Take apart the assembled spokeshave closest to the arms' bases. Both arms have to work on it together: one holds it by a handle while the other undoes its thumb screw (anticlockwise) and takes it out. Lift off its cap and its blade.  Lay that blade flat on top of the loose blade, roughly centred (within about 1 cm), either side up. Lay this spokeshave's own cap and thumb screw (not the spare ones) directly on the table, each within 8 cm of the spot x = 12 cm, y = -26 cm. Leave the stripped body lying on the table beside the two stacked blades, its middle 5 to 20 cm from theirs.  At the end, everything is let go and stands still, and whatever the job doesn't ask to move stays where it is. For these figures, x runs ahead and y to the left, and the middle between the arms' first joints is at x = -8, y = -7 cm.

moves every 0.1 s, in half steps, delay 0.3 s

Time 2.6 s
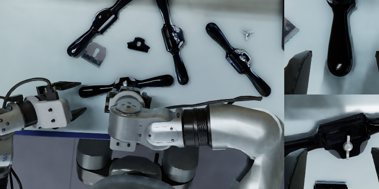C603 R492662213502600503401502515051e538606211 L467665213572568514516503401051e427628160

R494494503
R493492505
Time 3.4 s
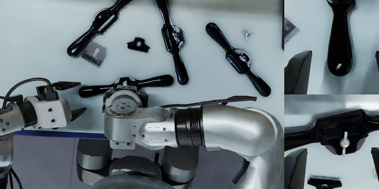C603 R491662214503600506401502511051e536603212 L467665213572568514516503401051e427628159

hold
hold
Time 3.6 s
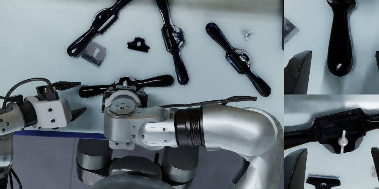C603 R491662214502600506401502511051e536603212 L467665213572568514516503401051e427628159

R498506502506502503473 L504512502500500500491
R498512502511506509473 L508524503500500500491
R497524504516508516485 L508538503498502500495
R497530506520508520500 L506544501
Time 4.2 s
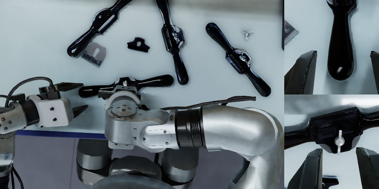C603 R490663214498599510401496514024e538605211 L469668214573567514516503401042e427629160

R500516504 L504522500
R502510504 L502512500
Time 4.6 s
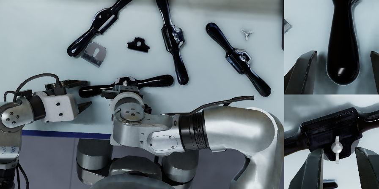C603 R490667216492598516402490517024e539607211 L469673213573567513516502401042e429631161

R502504498 L500502500500500502460
R502504498 L500502500500500502460
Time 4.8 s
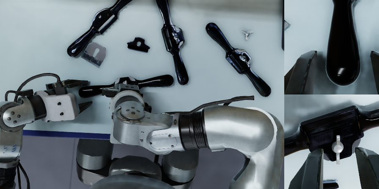C603 R490667216492598517402490517024e539607211 L470673213573567513516502401042e429631161

R502504498 L500502500500500502472
L500502500500500502475
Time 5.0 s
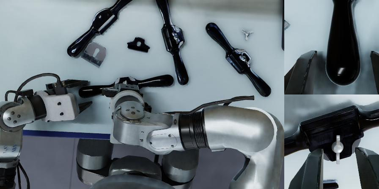C603 R490667216492598517402490516024e539607211 L469674214573567513516502401028e429631161

L500502500500500502475
L500502500500500500475
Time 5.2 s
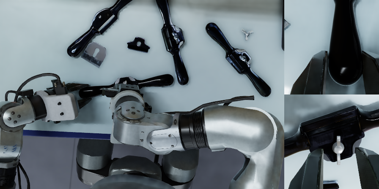C603 R490667216493598517402490516024e539608210 L470674214573567513516503401026e429631161

hold
hold
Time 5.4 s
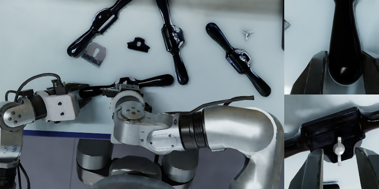C603 R490668216493598517402490516024e539608210 L470674214573568513515503401026e429631161

hold
hold
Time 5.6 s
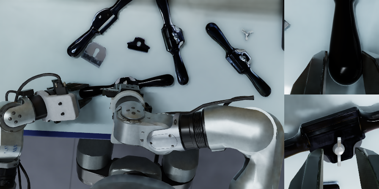C603 R490668216493598517402490516024e539608210 L470674214573567513515503401026e429631161

R500504502500498502492
R500508504500498502492
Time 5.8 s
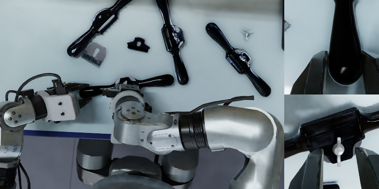C603 R490668216493598517402490516024e539608210 L470674214573567513515503401026e429631161

R502508504500500502479
R503504506500502500483
R500500504500500500494
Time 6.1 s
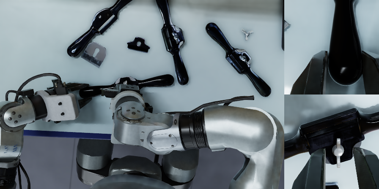C603 R490668215492598516402489515017e539608210 L470674214573567513515503401026e429631161

R500500502500500500494
R500500502500502500494
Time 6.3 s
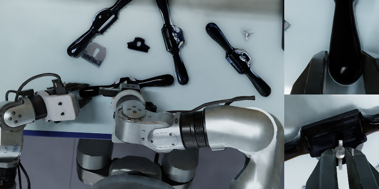C603 R490669216492598516402489515007e539608210 L470674214573567513515503401026e429632161

R500500502501480492494
R500500502504458479494
R500502500504432467494
R502502500505420461494
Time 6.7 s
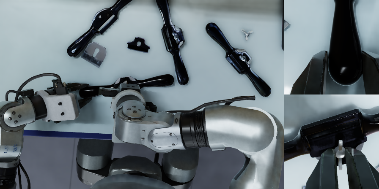C603 R490669216492598516401490512007e538607211 L470674214573567513515503401026e429632161

R504502500503406455494
R504502500502400453494
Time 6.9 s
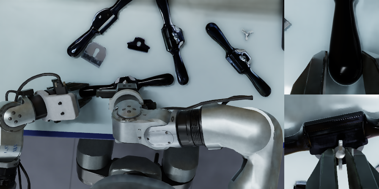C603 R490669216498598518400499493007e535604212 L469674214572567514516503401026e429632161

R506500499504398451494
R504500500504398451494e430484484
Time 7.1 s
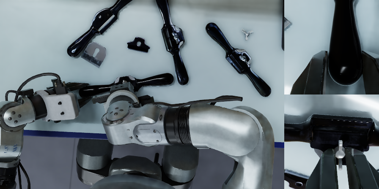C603 R490669216506598520407512467007e529601212 L469674214572567514516503401026e429632161

R506500499504402453494e435492482
R504498502503408455494
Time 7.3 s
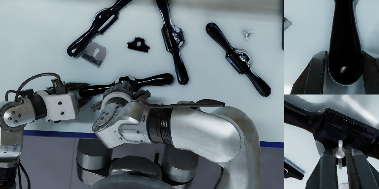C603 R490668216513596525425526439007e522597212 L469674214572568514516503401026e429632161

R504498500503420461494
R504500502502432466494
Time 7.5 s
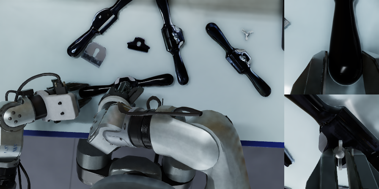C603 R491668216518593532452536420007e516596210 L469674214572568513516503401026e429632161

R504498502502462480494
R504496500501484490494
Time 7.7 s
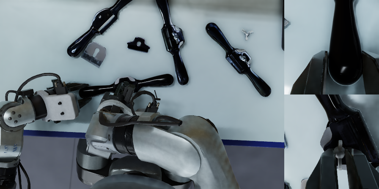C603 R491668216520590538480542411007e511596208 L469674214573568513516502401026e429632161

R502492498
R502488496
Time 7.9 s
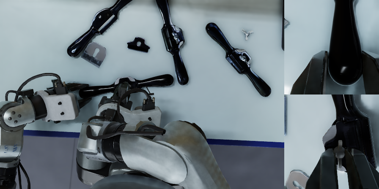C603 R491668216520589542498543410007e508595207 L469674214573568513516502401026e429632161

R502490500
R502494502
